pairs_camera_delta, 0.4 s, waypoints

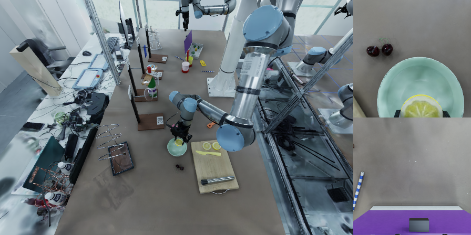R 105 -964 1651, 9 62 78, 32 -76 57, 55. L 18 161 1012, -18 77 61, -84 -45 31, 56. Camera 996, 2 -59 -80

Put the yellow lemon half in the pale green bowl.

R: position x=+0 y=-1 z=+0 rotation rx=-0.1 ry=+0.2 rz=-0.1 grip=-1 | L: position x=-5 y=+18 z=+12 rotation rx=-0.1 ry=-0.1 rz=+0.1 grip=-40
